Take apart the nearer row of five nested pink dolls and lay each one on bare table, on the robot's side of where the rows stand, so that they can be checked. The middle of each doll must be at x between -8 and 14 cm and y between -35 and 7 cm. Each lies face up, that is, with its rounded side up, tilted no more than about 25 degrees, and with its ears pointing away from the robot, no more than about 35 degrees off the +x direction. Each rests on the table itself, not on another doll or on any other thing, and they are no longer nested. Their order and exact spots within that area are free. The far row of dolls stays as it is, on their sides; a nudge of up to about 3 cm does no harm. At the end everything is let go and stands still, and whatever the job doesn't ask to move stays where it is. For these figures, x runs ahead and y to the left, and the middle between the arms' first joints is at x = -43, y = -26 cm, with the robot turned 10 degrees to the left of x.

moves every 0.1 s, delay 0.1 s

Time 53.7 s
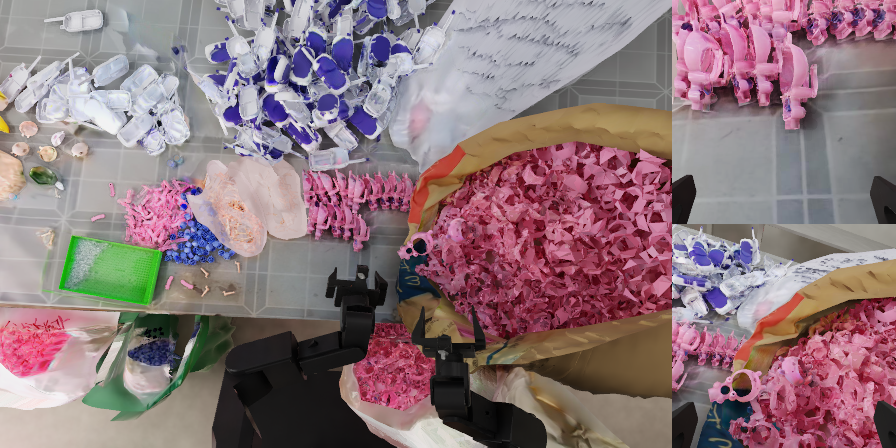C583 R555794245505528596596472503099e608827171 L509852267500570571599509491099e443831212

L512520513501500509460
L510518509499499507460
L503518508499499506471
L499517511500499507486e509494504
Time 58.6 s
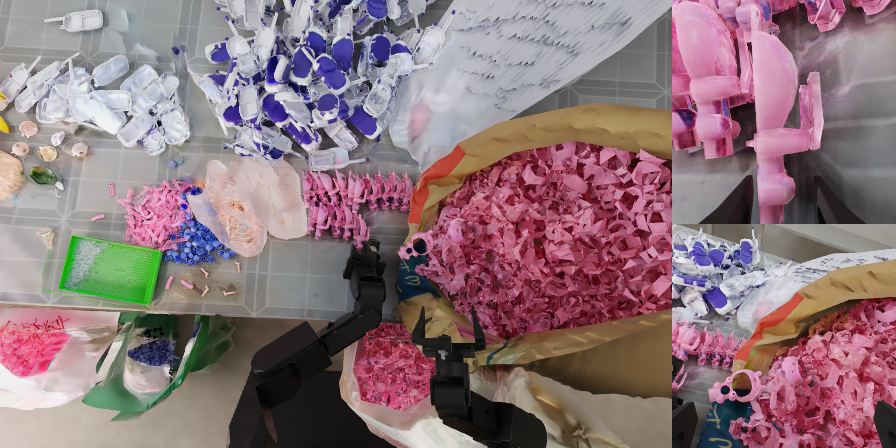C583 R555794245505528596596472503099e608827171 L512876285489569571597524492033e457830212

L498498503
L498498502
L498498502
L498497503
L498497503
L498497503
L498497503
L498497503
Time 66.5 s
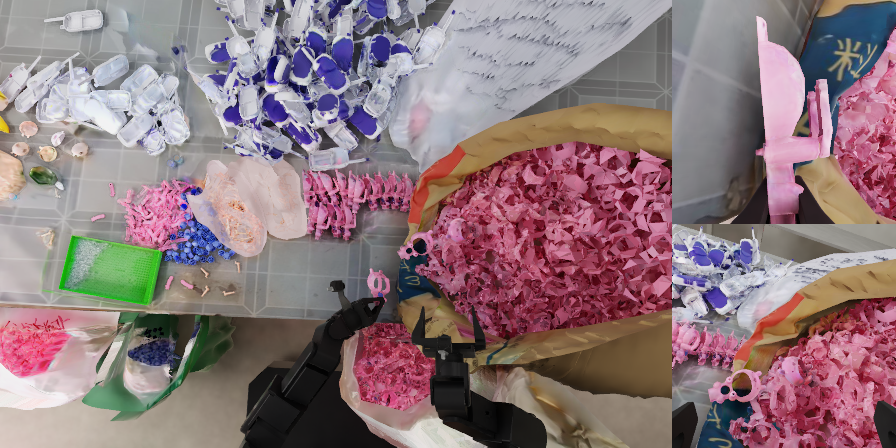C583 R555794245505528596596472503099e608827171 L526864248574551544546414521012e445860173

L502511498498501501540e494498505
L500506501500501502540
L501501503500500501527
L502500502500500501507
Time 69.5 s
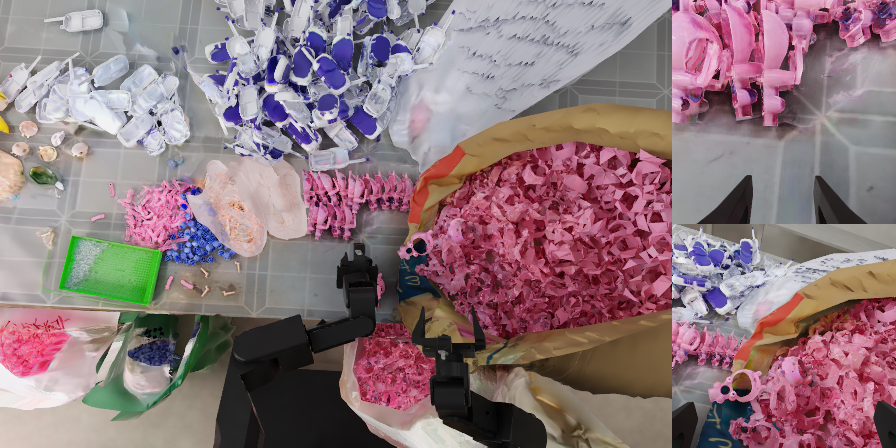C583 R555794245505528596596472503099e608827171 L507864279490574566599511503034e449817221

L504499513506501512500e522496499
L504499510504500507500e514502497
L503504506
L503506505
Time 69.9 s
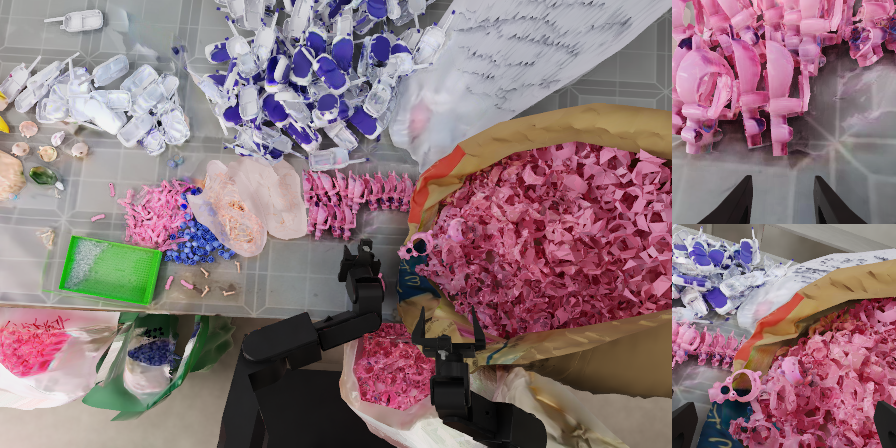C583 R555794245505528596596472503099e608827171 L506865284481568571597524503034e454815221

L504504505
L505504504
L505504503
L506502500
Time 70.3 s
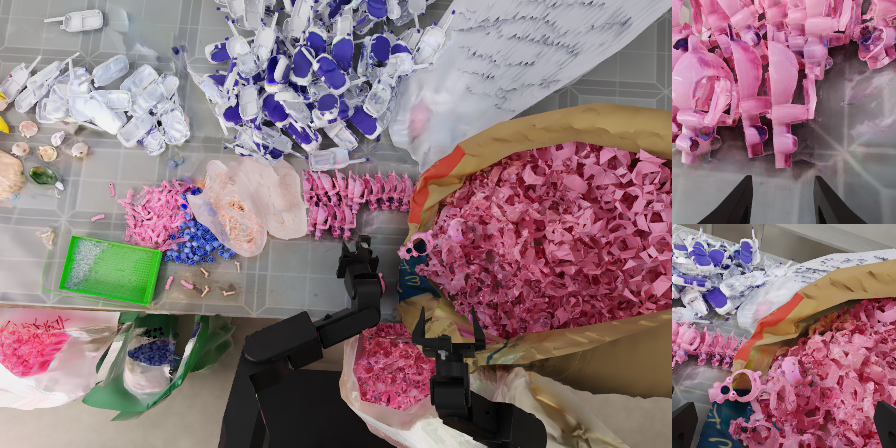C583 R555794245505528596596472503099e608827171 L505867286480568571597525503034e455817221

L506500499
L508499499
L508499499
L508499498
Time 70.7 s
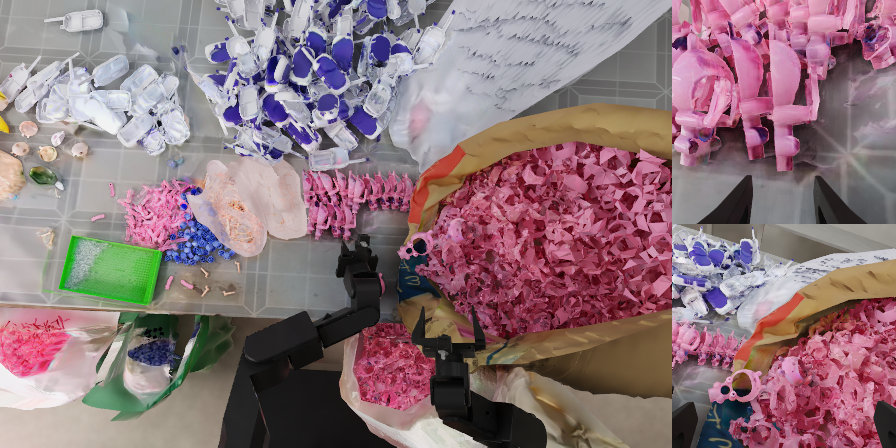C583 R555794245505528596596472503099e608827171 L505867286480568571597525504034e455817220

L508498498
L508498498
L508498498
L508498498
L508498498
L506499499
L503499500
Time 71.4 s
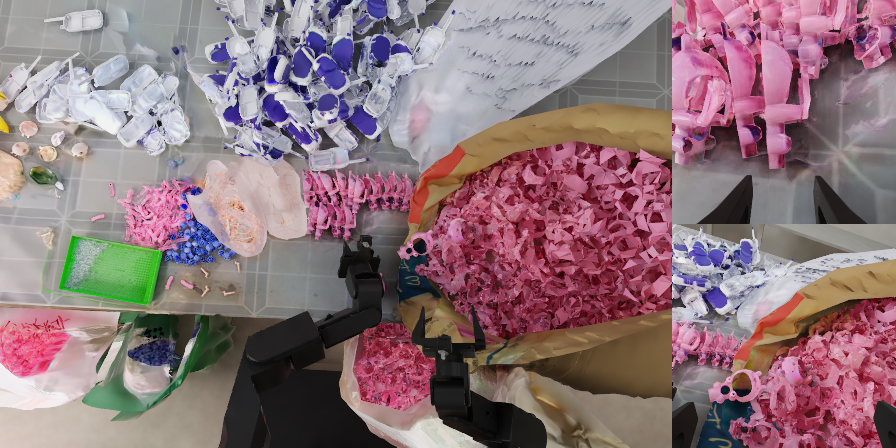C583 R555794245505528596596472503099e608827171 L506867286481568571597524503034e456817220

hold
hold
L498507507500501501500
L497512512
L493516511499500502500
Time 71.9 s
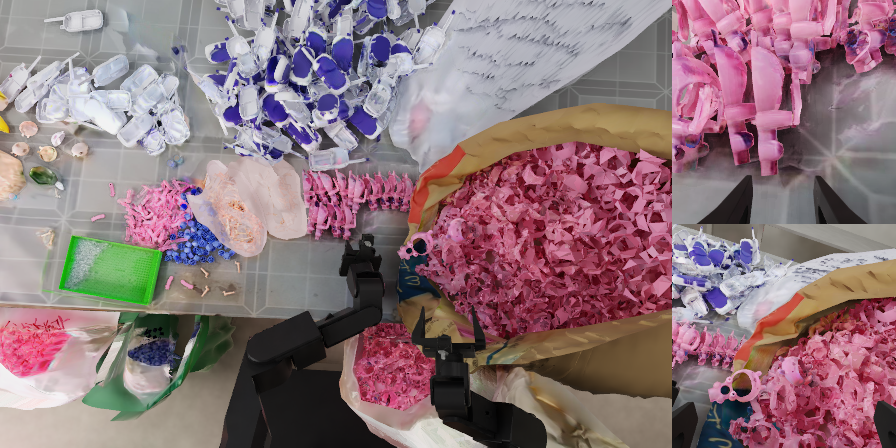C583 R555794245505528596596472503099e608827171 L507868288482567572597524501034e456817220

L494514508
L495510507
L497507506
L497506506
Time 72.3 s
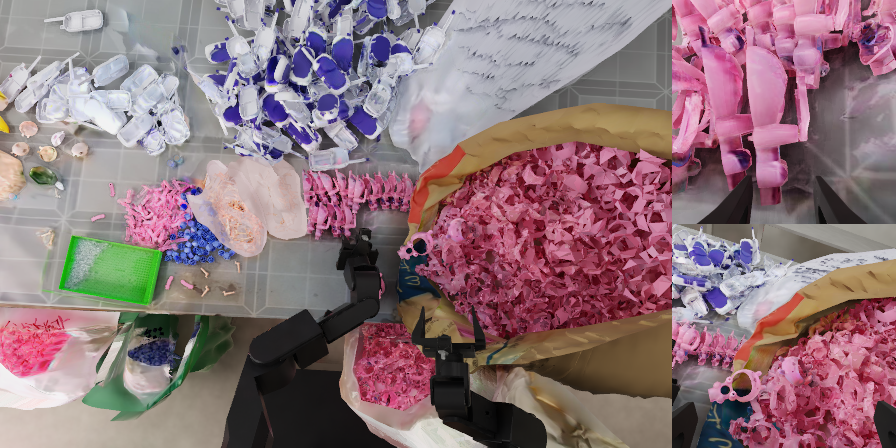C583 R555794245505528596596472503099e608827171 L505872291481567572597526501034e458818219

L498506505
L498507505
L498507504
L497506502
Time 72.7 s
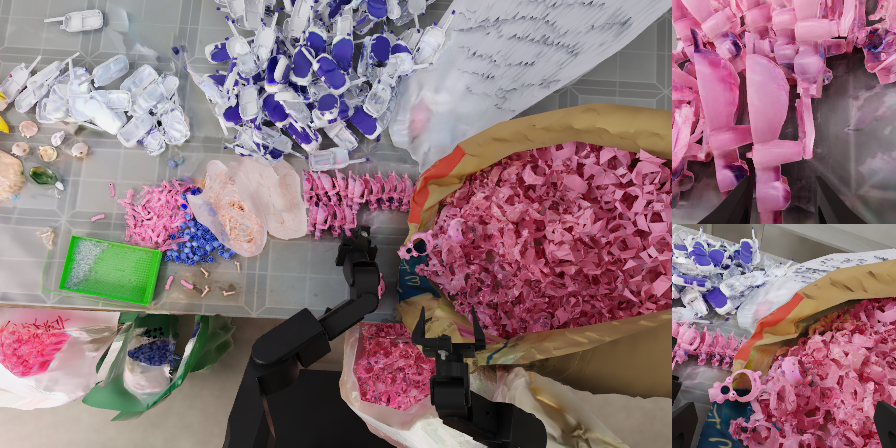C583 R555794245505528596596472503099e608827171 L505874294482567572597526500034e459818219

L497504501
L499502500
hold
hold
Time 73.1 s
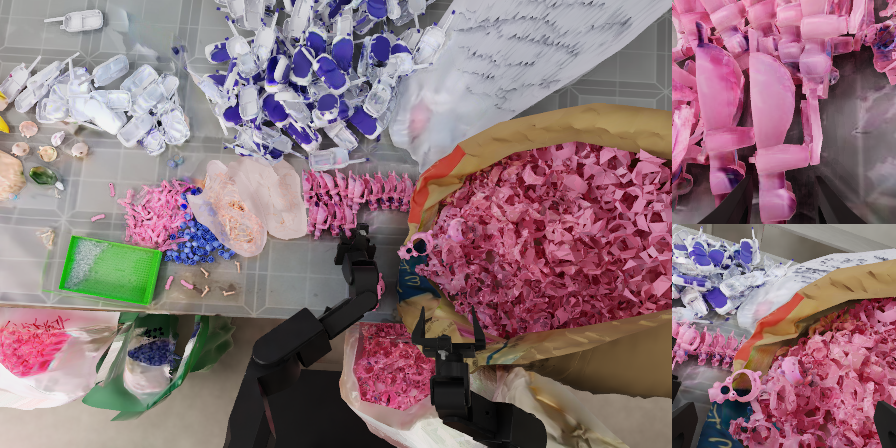C583 R555794245505528596596472503099e608827171 L504875295481567572596526501034e460819219

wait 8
L500500500500500500495
L500500500500500500495
L500500500500500500492
L500500500500500500492
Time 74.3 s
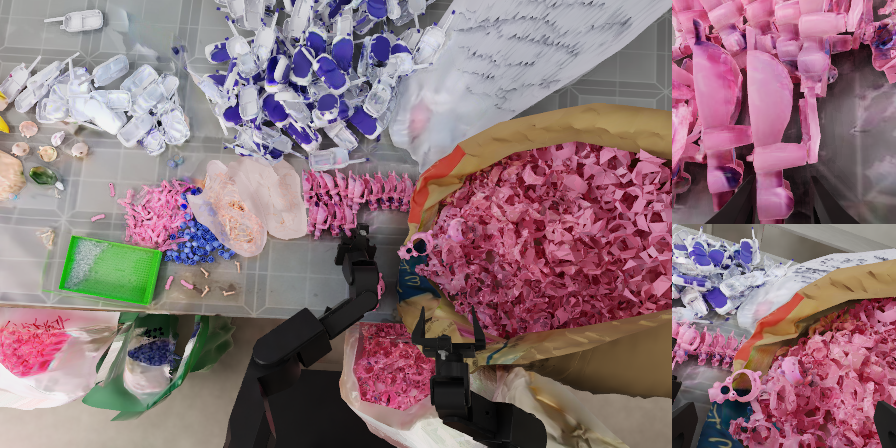C583 R555794245505528596596472503099e608827171 L504875294481568571597526501028e460819219

L500500500500500500492
L500500500500500500492
L500500500500500500492
L500500500500500500493
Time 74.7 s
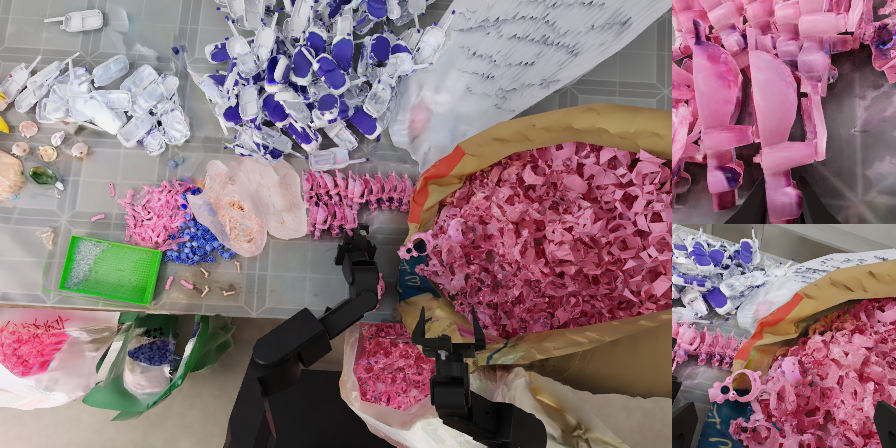C583 R555794245505528596596472503099e608827171 L504875294481568571597526501016e460819219

L500500500500500500494
L500500500500500500495
L500500500500500500495
L500500500500500500495
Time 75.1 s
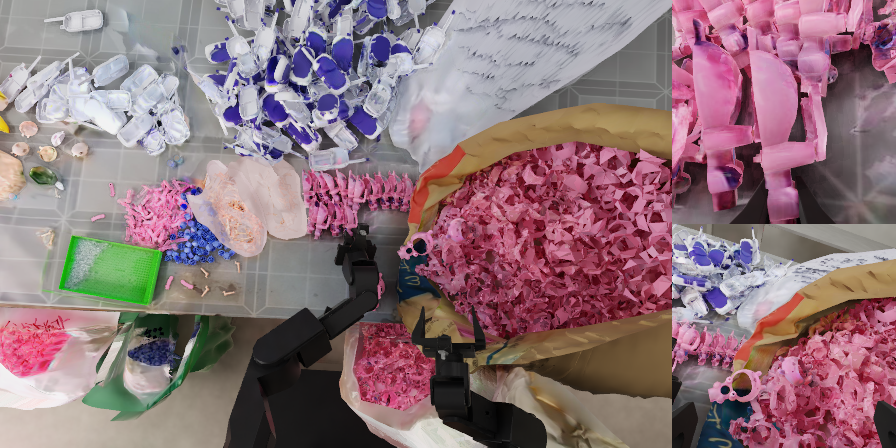C583 R555794245505528596596472503099e608827171 L504875294481567571597526501013e460819219

L506499495500500500506
L511497490
L518492488
L521489487
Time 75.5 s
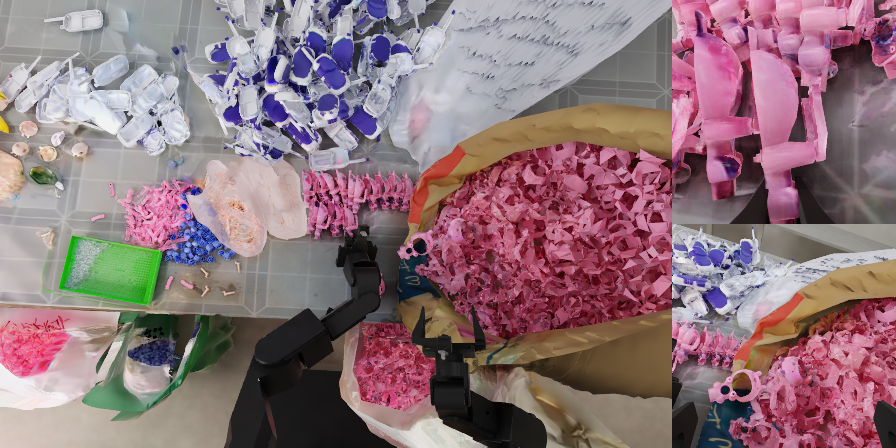C583 R555794245505528596596472503099e608827171 L505875293479568570597526503013e460819219

L517481488499503492500
L511475488497502484500
L501473488497500480500
L489478488497498481500
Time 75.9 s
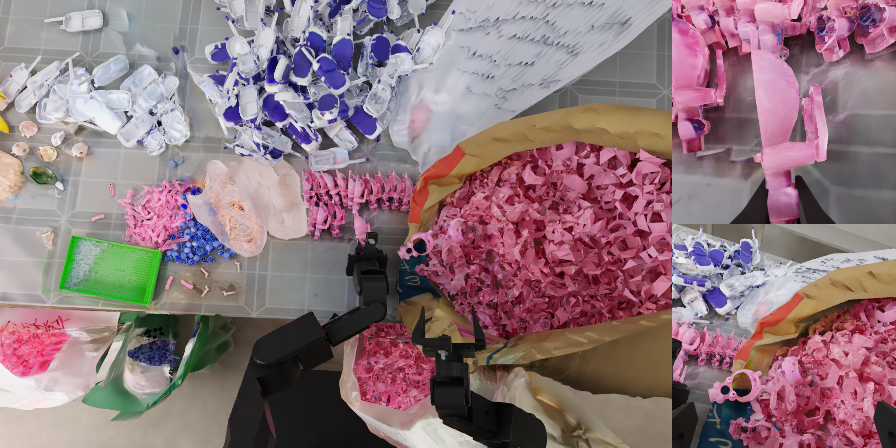C583 R555794245505528596596472503099e608827171 L512869286490574567599512501013e458819219

L493483481495499481500
L499483476495500480500
L499482477496500480500
L495484477496499480500
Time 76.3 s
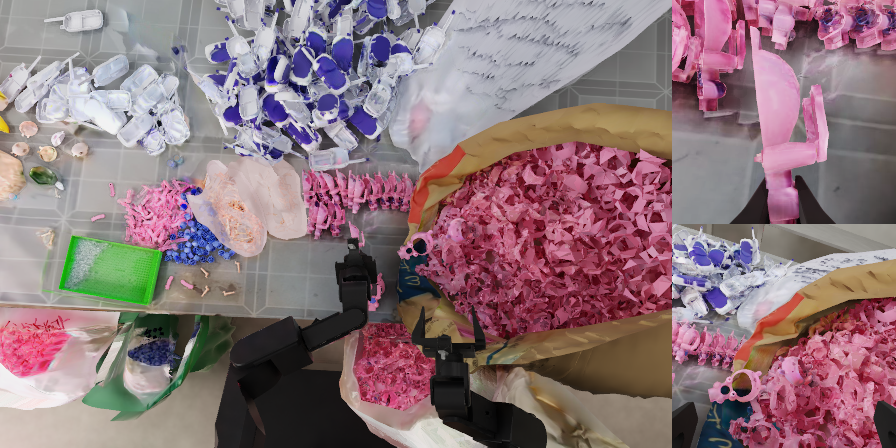C583 R555794245505528596596472503099e608827171 L511864279509579560599486504013e445825216

L493486477496498481500
L493487476496499481500
L494487476496499480500
L492488477497498481500
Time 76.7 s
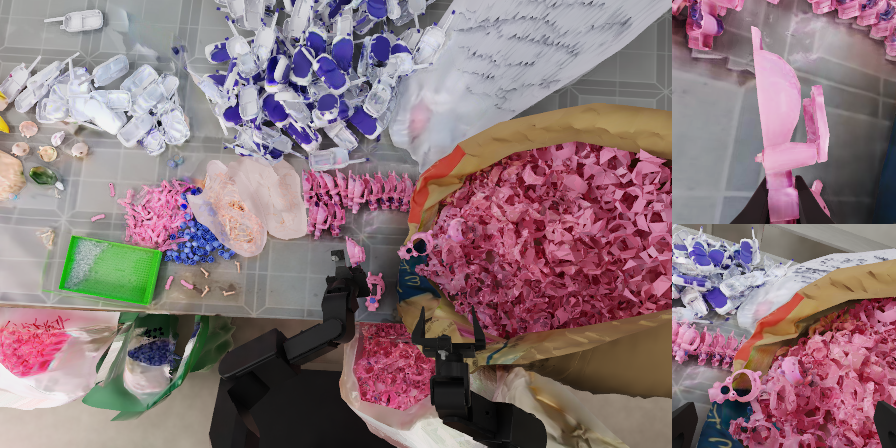C583 R555794245505528596596472503099e608827171 L510861268529579553591460509013e437835208

L492490477497498481500
L492491478497498481500
L490493479496497481500
L490494481497497483500
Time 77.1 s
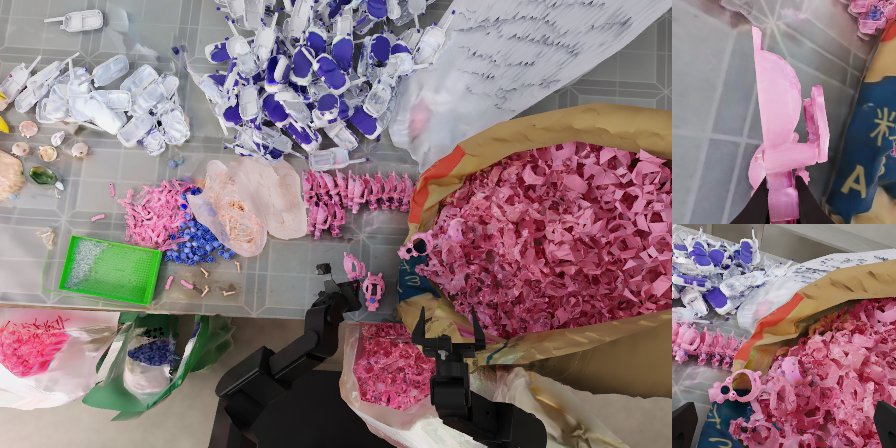C583 R555794245505528596596472503099e608827171 L510860258550573548576437516013e432847195

L491494490499498490500
L494496491499499490500
L496495492499499489500
L493499490498497490500
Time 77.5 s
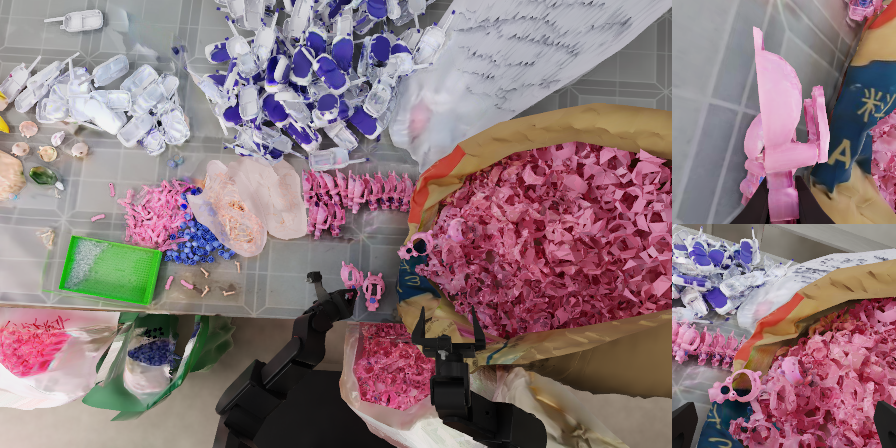C583 R555794245505528596596472503099e608827171 L508860253561565545564426521013e431853185

L497498492499499493500
L499495496501499493500
L502495497501500491500
L501500495498499491500
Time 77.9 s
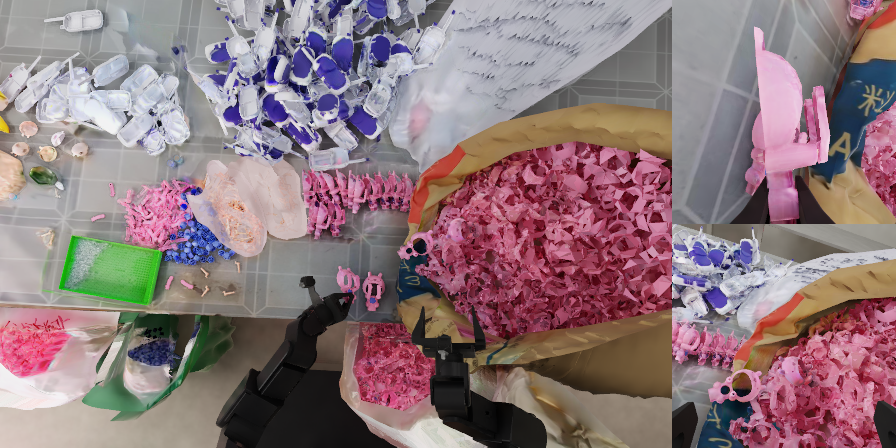C583 R555794245505528596596472503099e608827171 L506862251567560545555420524013e430857177

L499503495498499492500
L499501497499499493500
L498502499499499497500
hold
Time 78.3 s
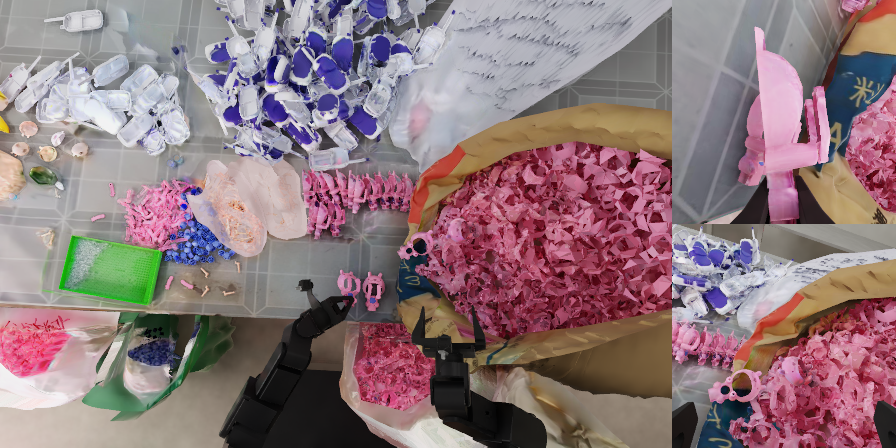C583 R555794245505528596596472503099e608827171 L506863249572553544546415527013e431860171

L500498501
L500498501
L500498501
L500498501
L500498501
L500498501
L500498501
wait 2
L500508499502502501500
L501517498504505503500
L497523497501503504500
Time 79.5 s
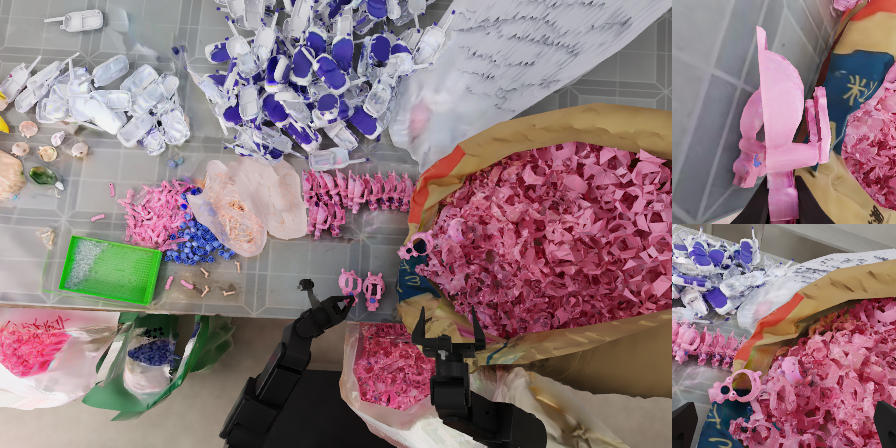C583 R555794245505528596596472503099e608827171 L508862250574550545545414522013e431860170

L494524496498501504500
L494516497499501503540
L495510498499500503540
L495508498499500502526
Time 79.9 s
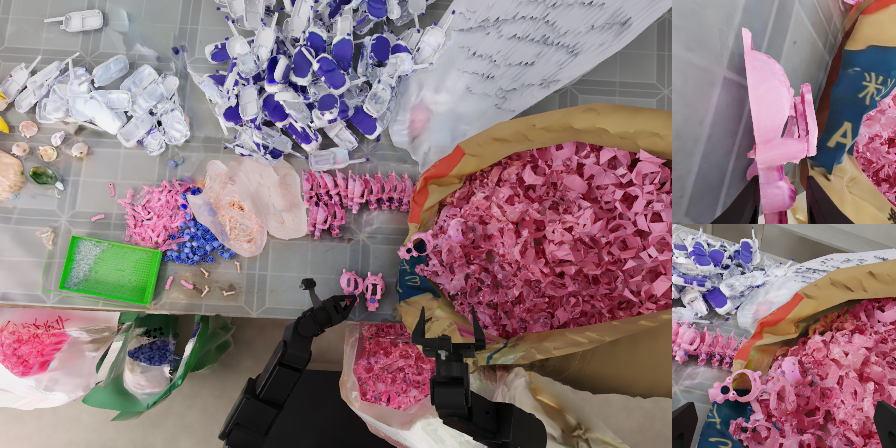C583 R555794245505528596596472503099e608827171 L508866249574551543546414521035e431860169

L496506498500501502506
L495507498
L495507498
L495508498
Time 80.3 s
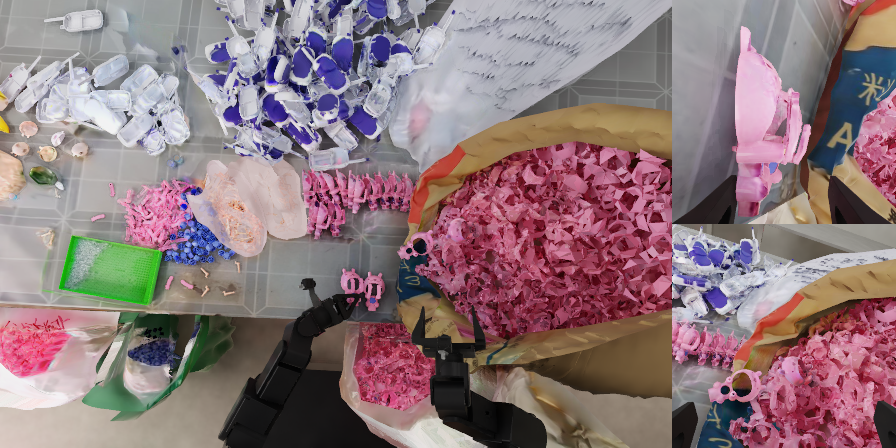C583 R555794245505528596596472503099e608827171 L508866249574551544546414521051e430860169

L488511494
L481513490
L474509487501499510500
L474498486504499517500
L486478496508501519495
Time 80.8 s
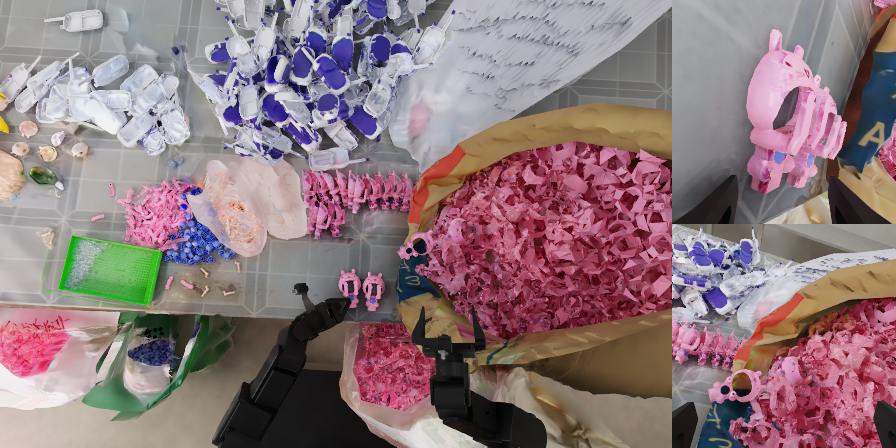C583 R555794245505528596596472503099e608827171 L501871246568559544554419524051e427860168

L497469505508502519495
L503467518509503518492
L503475521508503519492
L500488524507501521492
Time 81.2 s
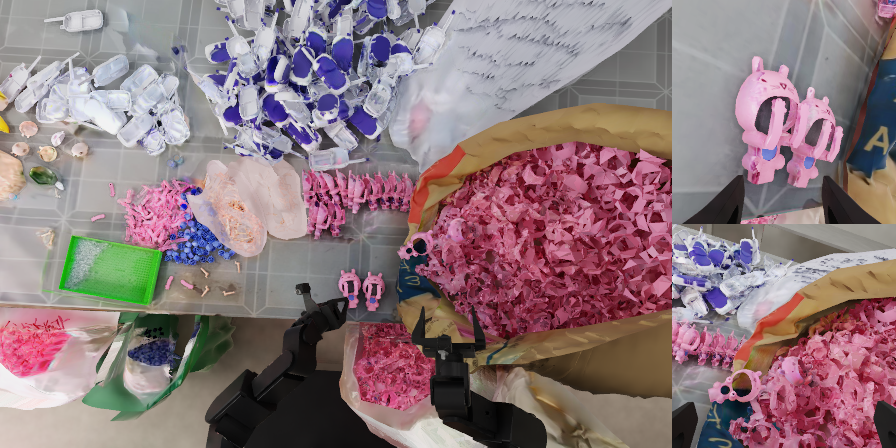C583 R555794245505528596596472503099e608827171 L500862248552571548573434519041e425853182

L501495527506500521495
L499502528504499521500
L501503529505500521500
L503502529505500521500e521472533
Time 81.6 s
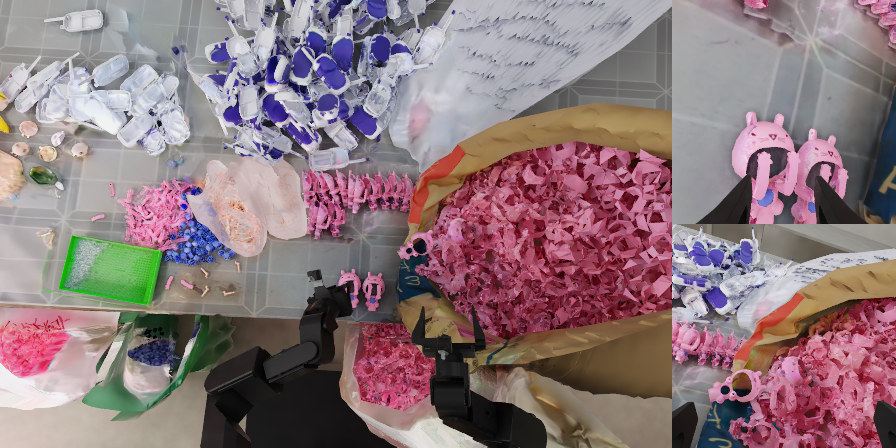C583 R555794245505528596596472503099e608827171 L500859259531578554588455515035e428841201

L505503527504499521500e526473529
L506507525503499520500
L501506528505499522500
L497506529506498522500
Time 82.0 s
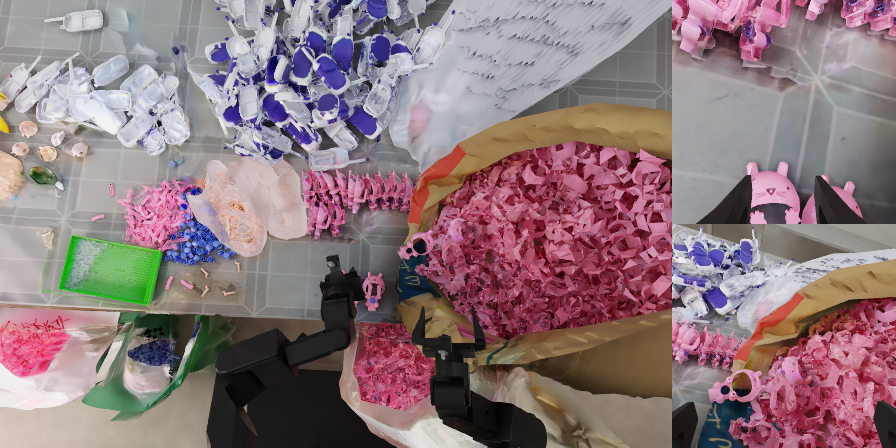C583 R555794245505528596596472503099e608827171 L503859269510581558597479513035e437830213

L498507528506498521500
L498509525505498521500
L496508524505498521500
L494504516503499514500e518495501
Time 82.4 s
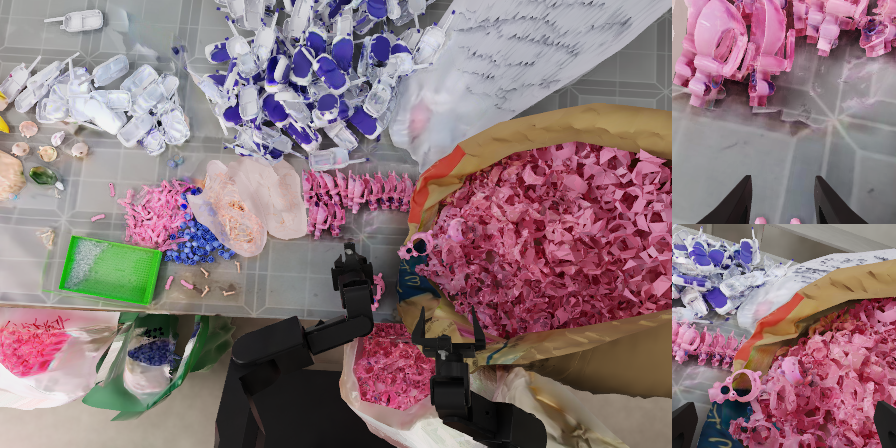C583 R555794245505528596596472503099e608827171 L504862279487576563599504514035e448820219

L492505514503499513500e515500498
L492512511502498513500
L493512509502498513500
L495506508502499508500
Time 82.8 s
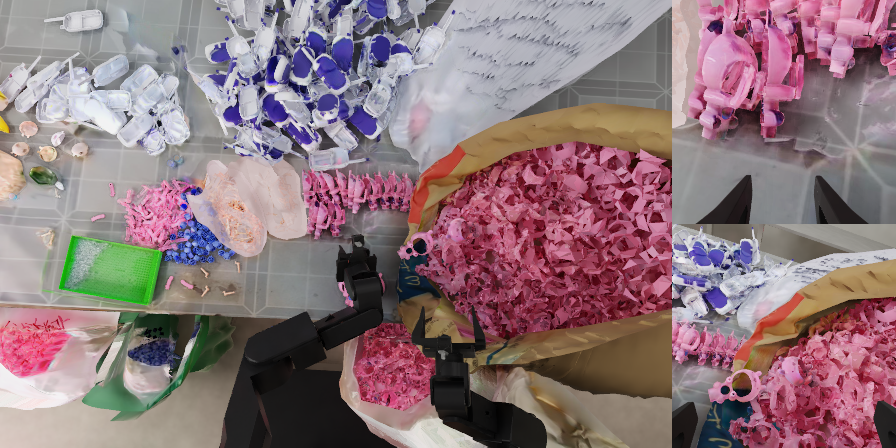C583 R555794245505528596596472503099e608827171 L503864284474571565597521516035e455818220

L493505508502499504500
L492505508
L494506506
L496507505
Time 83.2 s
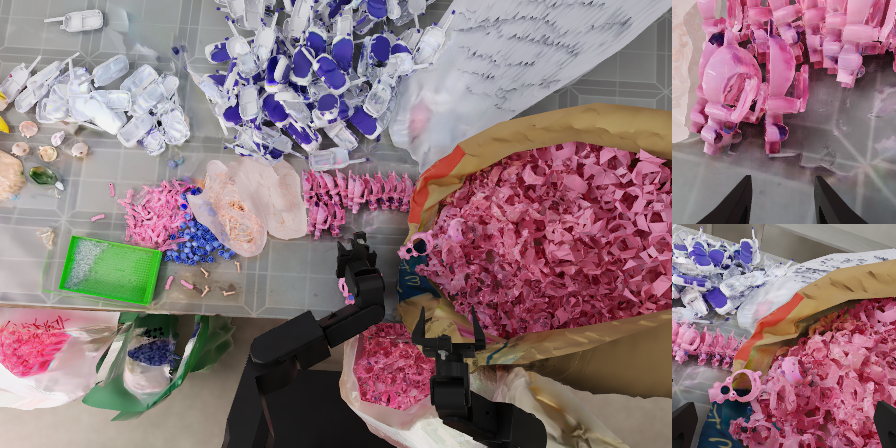C583 R555794245505528596596472503099e608827171 L502865287470567568595526516035e458818219

L496509503
L496507500
L497505499
L498503499
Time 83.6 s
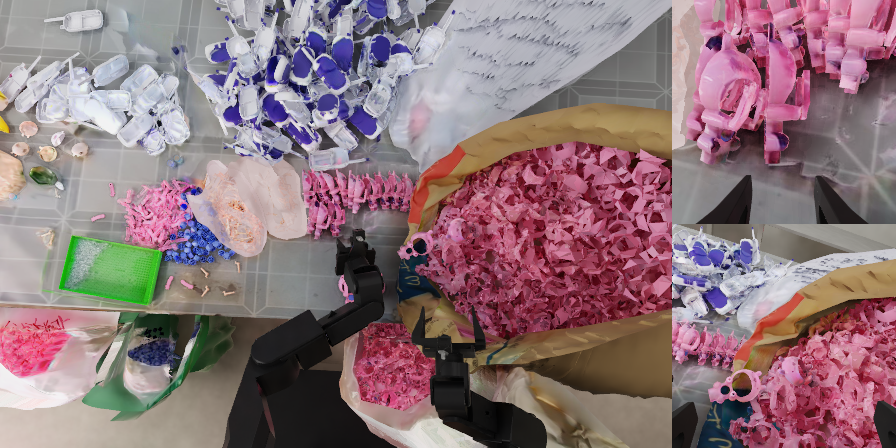C583 R555794245505528596596472503099e608827171 L501866288470567568595526516035e459819219

L498504499
L498503499
L498504499
L498503499
L498504499
L498503499
L498504499
L498503499
L498503499
L498503499
L495510506499504500500
L492515511500507500500
L484517511499505501500
L478517511499503502500
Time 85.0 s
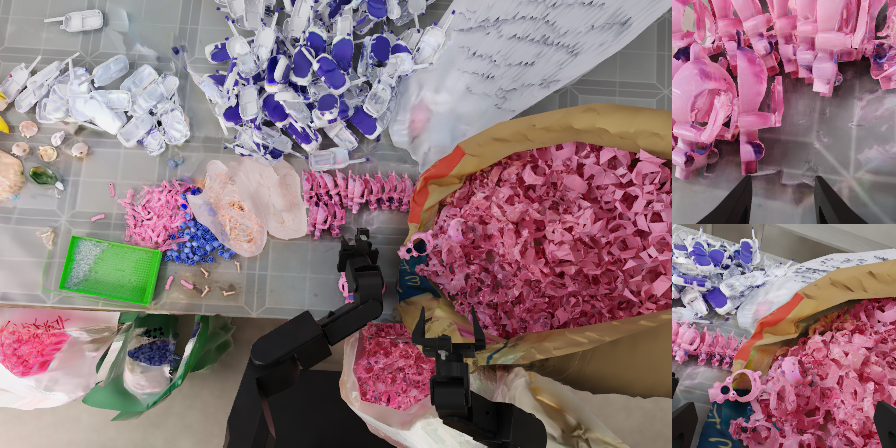C583 R555794245505528596596472503099e608827171 L504868290478568570597524507035e458820218

L478511510
L484510507
L488509507
L489509507
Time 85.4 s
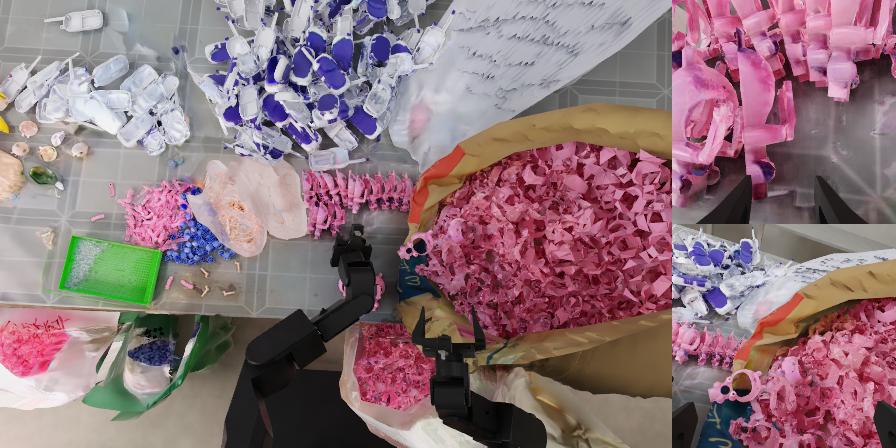C583 R555794245505528596596472503099e608827171 L501871294479567571597525505035e455821218

L489510506
L490511505
L490512504498498501500
L491507504
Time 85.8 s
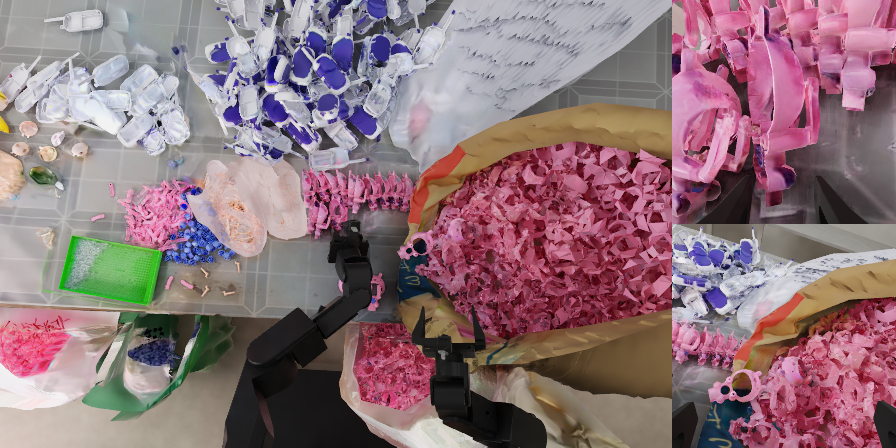C583 R555794245505528596596472503099e608827171 L498874297478567571597525505035e456821218

L497504501
hold
hold
hold
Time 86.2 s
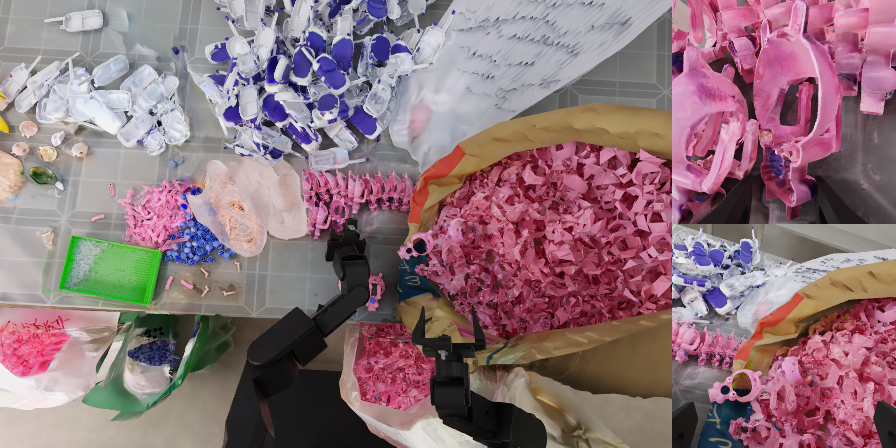C583 R555794245505528596596472503099e608827171 L497875297477567570596526506035e456821218

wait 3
L501502503499500500495
L503502506500500500495
L500500506500500500492
L498500503499499500492
L495499502500499501492
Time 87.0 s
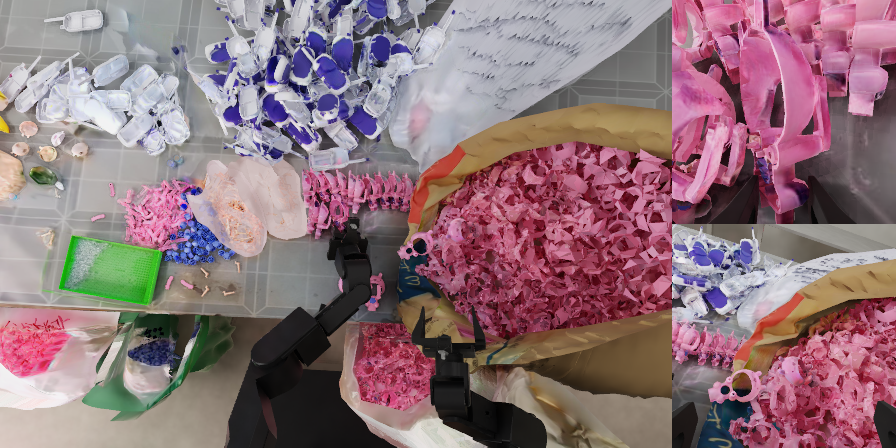C583 R555794245505528596596472503099e608827171 L499876298478568570597525505025e458821218

L495499502500499501492
L496499502500499501492
L496499502500499501492
L497499502500500501494
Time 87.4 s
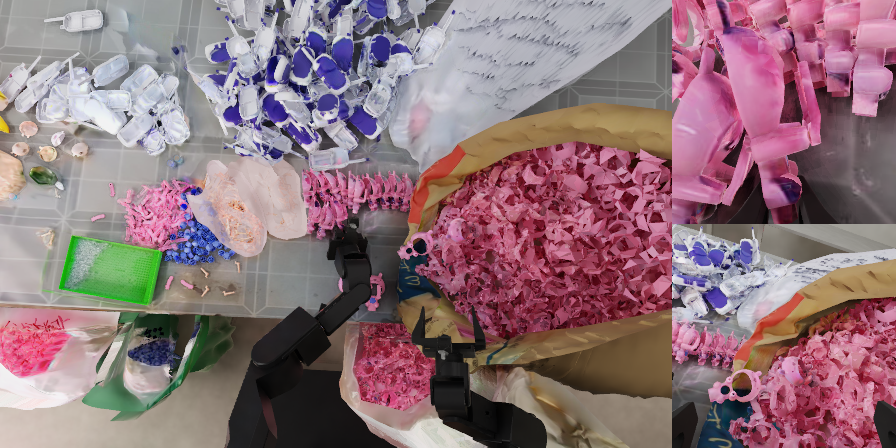C583 R555794245505528596596472503099e608827171 L498876298478568570596526506014e459821218

L497499502500500501495
L496499502501500501495
L497499502500500501495
L497498502500500501495
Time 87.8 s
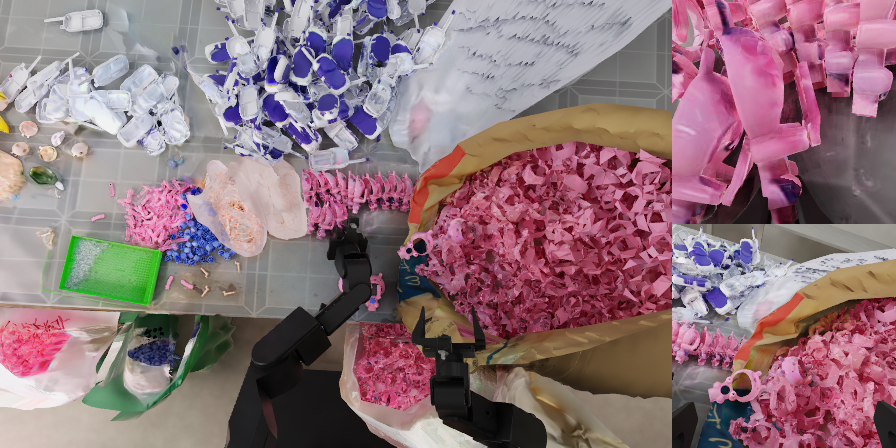C583 R555794245505528596596472503099e608827171 L498876298478568570596526506012e459821218

L499495498501500501506
L501494495
L505491496
L506491496
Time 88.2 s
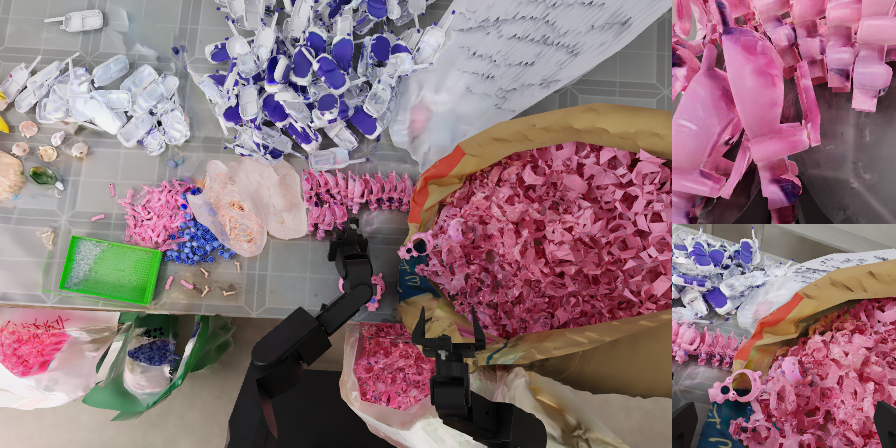C583 R555794245505528596596472503099e608827171 L499876297477569568597525507012e459821218

L505492495
L504493495
L502494496
L500494498
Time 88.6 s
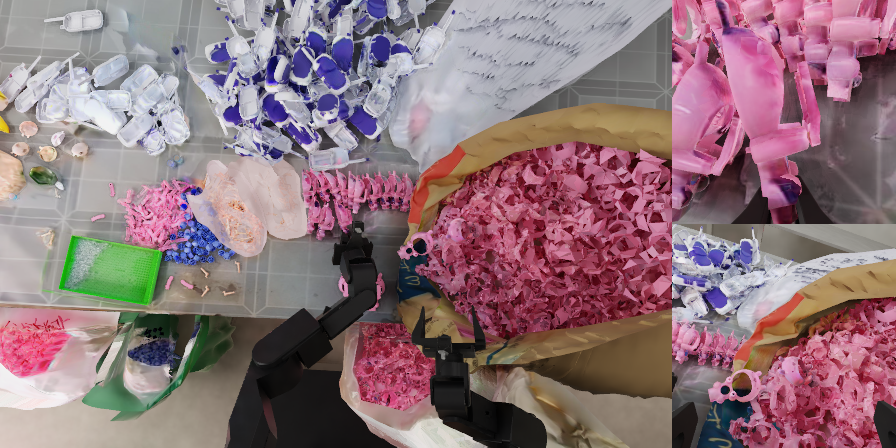C583 R555794245505528596596472503099e608827171 L502874294478569569597525506012e459821218

L497496500
L495497502
L494497502
L494497502
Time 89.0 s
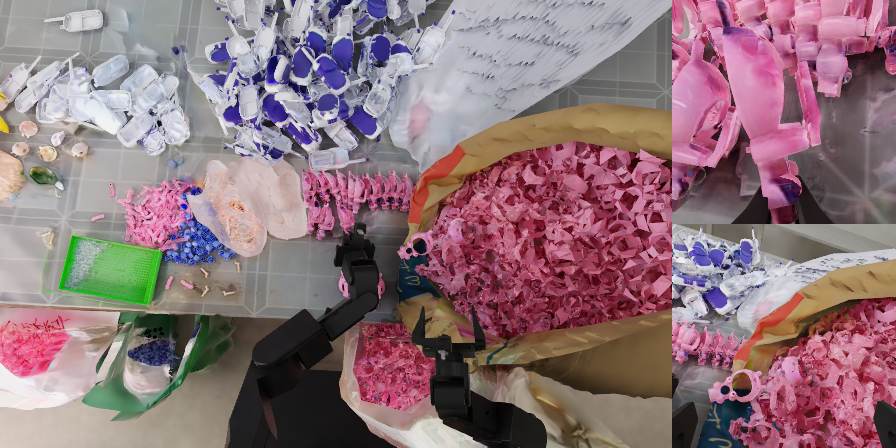C583 R555794245505528596596472503099e608827171 L503873293478569569597524506012e459821218

L494497503
L494498503
L494498503
L493498502
L493498502
L494498502
L494498503
L494498503
L495499501
L496499501
L496498501
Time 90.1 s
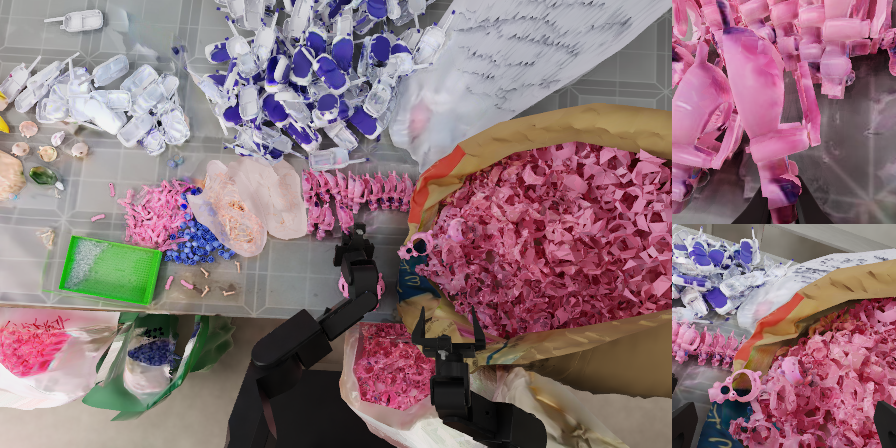C583 R555794245505528596596472503099e608827171 L502873294478569569597525506012e458821218

L496498501
L496498502
L496498502
L496499502
L496498502
L496499501
L496499502
L498488495498502493500
L499477489495503485500
L497470483496504480500
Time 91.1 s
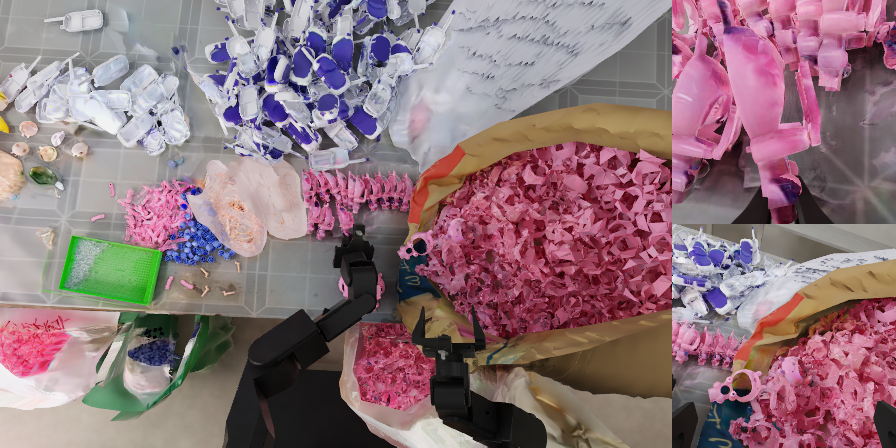C583 R555794245505528596596472503099e608827171 L502871291483572567598520504012e454822218

L497471478496504480500
L499478470495506479500
L496482468495505479500
L491484468495504480500
